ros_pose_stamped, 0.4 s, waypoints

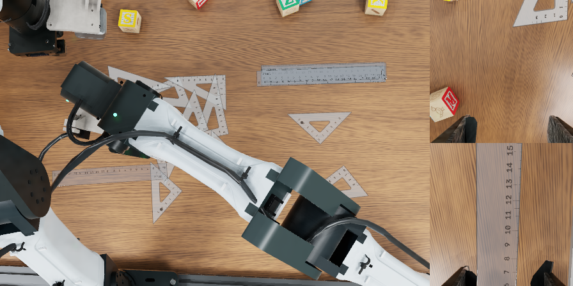R 270 231 30, 8 25 -97, 99 -15 4, 44. L 390 330 140, 0 0 -100, -100 -8 0, 47. Camera 139 2 851, 13 11 -99, 3 -99 -11
right_pose: {position: {x: 0.2705, y: 0.2314, z: 0.0302}, orientation: {x: -0.748, y: -0.650, z: -0.112, w: 0.069}}
right_gripper: {position: 0.0444}
left_pose: {position: {x: 0.3904, y: 0.3302, z: 0.1401}, orientation: {x: 0.736, y: -0.676, z: 0.000, w: 0.002}}
left_gripper: {position: 0.0471}

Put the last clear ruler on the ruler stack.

right_pose: {position: {x: 0.2685, y: 0.2276, z: 0.0189}, orientation: {x: -0.749, y: -0.651, z: -0.103, w: 0.064}}
right_gripper: {position: 0.0360}
left_pose: {position: {x: 0.3904, y: 0.3303, z: 0.1401}, orientation: {x: 0.737, y: -0.676, z: 0.000, w: 0.001}}
left_gripper: {position: 0.0475}
